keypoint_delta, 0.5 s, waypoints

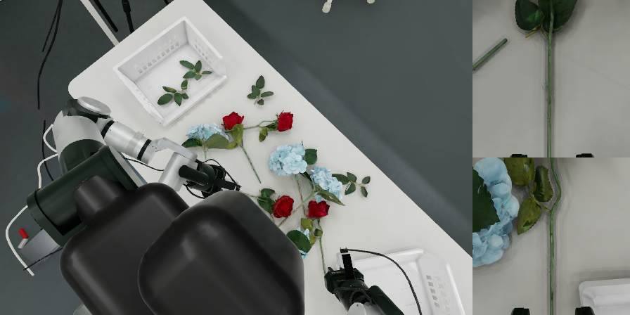R 332 917 -211, -3 95 30, 99 -1 13, 27. L -52 941 73, 47 87 -15, -30 -1 -95, 27. Camera 1056, 0 98 18, 100 0 0

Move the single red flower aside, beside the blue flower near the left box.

R500500500504500500495500499 L557598484501500504499500495
